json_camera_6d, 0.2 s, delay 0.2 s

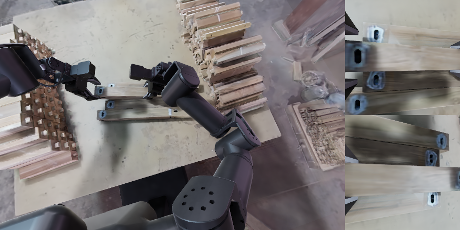R -122 -106 705, -54 23 81, -4 -97 25, 45. L -337 -107 667, 33 22 92, 5 97 -25, 64. Camera 725, 1 -25 -97
{"right": {"position": [-0.122, -0.106, 0.705], "rotation": [-0.838, -0.108, -0.535, -0.038, -0.966, 0.254], "gripper": 0.045}, "left": {"position": [-0.337, -0.107, 0.667], "rotation": [0.944, -0.124, -0.307, 0.047, 0.968, -0.247], "gripper": 0.064}}

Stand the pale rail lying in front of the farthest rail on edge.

{"right": {"position": [-0.126, -0.110, 0.694], "rotation": [-0.863, -0.093, -0.496, -0.041, -0.967, 0.253], "gripper": 0.000}, "left": {"position": [-0.352, -0.109, 0.660], "rotation": [0.944, -0.124, -0.305, 0.048, 0.968, -0.245], "gripper": 0.064}}
